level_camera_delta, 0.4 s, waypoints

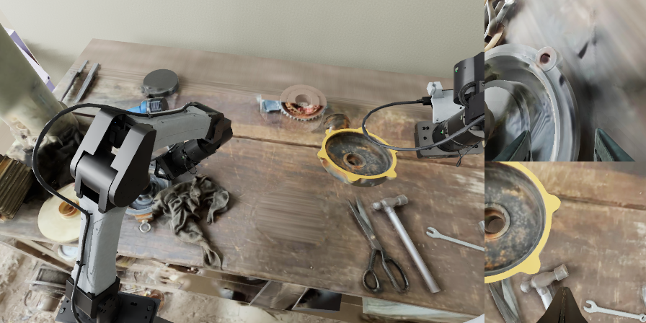R 394 497 358, 19 91 38, 98 -18 -7, 0. L -212 670 410, -69 72 7, 52 42 74, 44. Camera 709, 0 84 55, 100 0 0

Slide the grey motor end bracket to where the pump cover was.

R500500500 L489513501497500501499
